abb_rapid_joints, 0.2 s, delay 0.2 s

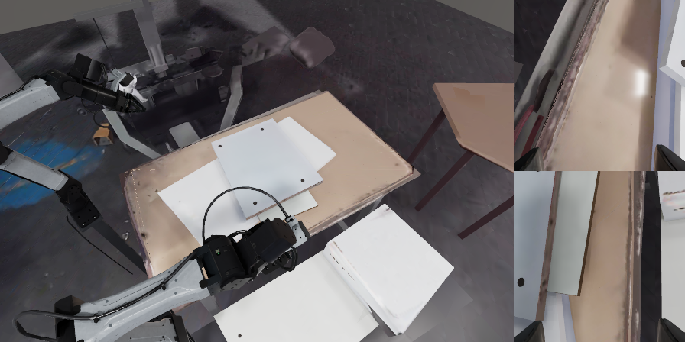R joints -18 72 70 -48 -21 9, 336 -356 245, 69 16 -71, -18 -91 -37, 54. L joints 13 74 71 -45 23 -11, 352 321 247, 68 -25 -69, 8 -90 42, 53. Camera 113 -516 873, 42 43 -80, 70 -71 -1
T_ROB_R: MoveAbsJ [-18.2,71.5,69.9,-47.9,-21.3,8.8], vmax, fine, tool0;
T_ROB_R: g_MoveTo 53.5;
T_ROB_L: MoveAbsJ [12.6,73.8,70.6,-45.2,23.2,-10.9], vmax, fine, tool0;
T_ROB_L: g_MoveTo 53.2;

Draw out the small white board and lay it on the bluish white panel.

T_ROB_R: MoveAbsJ [-21.7,73.1,54.5,-20.5,-36.7,27.7], vmax, fine, tool0;
T_ROB_R: g_MoveTo 52.5;
T_ROB_L: MoveAbsJ [11.8,79.2,58.9,-18.6,39.3,-30.0], vmax, fine, tool0;
T_ROB_L: g_MoveTo 51.7;
